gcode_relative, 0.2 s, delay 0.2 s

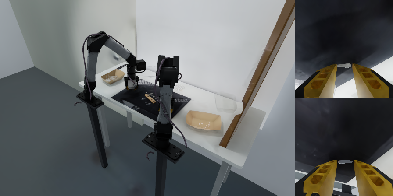R 229 -160 12, -2 -1 -100, 52 -85 0, 36. L 273 179 13, -1 2 -100, -77 64 2, 34. Camera -539 -682 777, 61 54 -58, 66 -75 -1

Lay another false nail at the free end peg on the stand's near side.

T1 G91 G1 X0.0 Y0.0 Z0.0 A0.0 B0.0 C0.0 S36.8
T2 G91 G1 X8.8 Y-3.0 Z23.1 A-1.4 B-2.5 C0.1 S25.9
